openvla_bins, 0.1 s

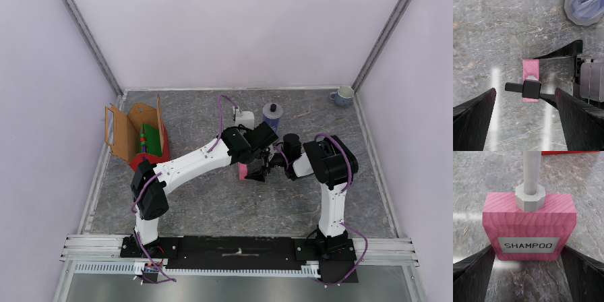R 80 65 1029, -99 10 9, -4 -86 52, 78. L 51 -3 907, -2 -24 97, 100 -4 1, 71. Camera 970, -4 -50 -87

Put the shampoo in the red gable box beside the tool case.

128 128 128 128 128 128 204 128 128 130 128 128 128 211
